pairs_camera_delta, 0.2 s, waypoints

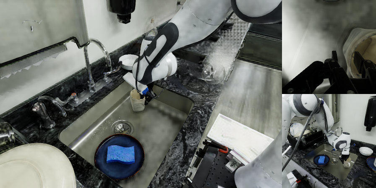R 17 37 883, -8 74 67, -62 -56 55, 34. Camera 693, 5 -76 -65

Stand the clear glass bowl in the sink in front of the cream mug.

position x=+1 y=-2 z=-1 rotation rx=+0.4 ry=+0.4 rz=+0.1 grip=+1
